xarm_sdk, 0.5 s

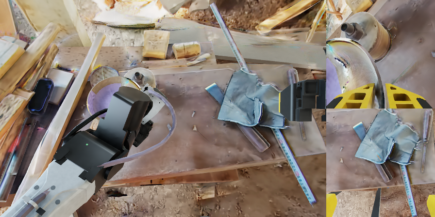R 274 -275 295, 44 1 -90, -1 -100 -2, 94. L 334 70 137, 66 -12 -74, -58 -72 -39, 10. Camera 120 10 645, 40 -2 -92, -4 -100 0
right.set_servo_cartesian([274.1, -274.7, 294.7, -178.6, -25.9, -1.4])
right.set_gripper_position(850)
left.set_servo_cartesian([334.0, 70.1, 136.8, -152.5, -32.8, -54.6])
left.set_gripper_position(86)

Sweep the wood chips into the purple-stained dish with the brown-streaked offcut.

right.set_servo_cartesian([274.2, -274.7, 294.8, -178.6, -25.9, -1.4])
left.set_servo_cartesian([270.3, 41.7, 104.7, -153.6, -31.9, -65.4])
left.set_gripper_position(0)
